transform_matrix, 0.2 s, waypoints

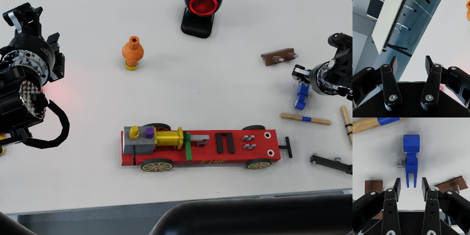R 480 -330 44, 44 -20 -88, 42 91 0, 39. L 483 294 244, 88 -9 -47, -45 -46 -76, 52. Camera 3 197 883, 41 -18 -89, -9 -98 16
right matrix: -0.797 0.415 0.439 0.480 0.364 0.910 -0.200 -0.330 -0.482 0.000 -0.876 0.044; gripper: 0.039
left matrix: 0.147 -0.452 0.880 0.483 -0.882 -0.463 -0.090 0.294 0.448 -0.762 -0.467 0.244; gripper: 0.052

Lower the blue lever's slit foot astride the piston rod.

right matrix: -0.798 0.416 0.436 0.485 0.365 0.910 -0.199 -0.333 -0.479 0.000 -0.878 0.028; gripper: 0.041
left matrix: 0.148 -0.454 0.879 0.483 -0.881 -0.464 -0.090 0.294 0.448 -0.761 -0.469 0.244; gripper: 0.054
